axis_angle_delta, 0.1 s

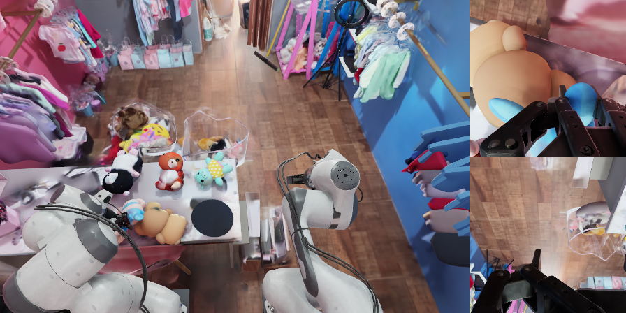R 345 -311 412, 48 0 -88, -1 100 0, 88. L 314 411 122, -5 -40 -92, -26 89 -37, 27. Camera -136 -31 1270, 57 -3 -82, -6 -100 0

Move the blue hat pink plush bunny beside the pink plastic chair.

left position: -0.1 -0.2 4.4; rotation: -0.62 0.00 0.78 0.9; gripper: 0.0
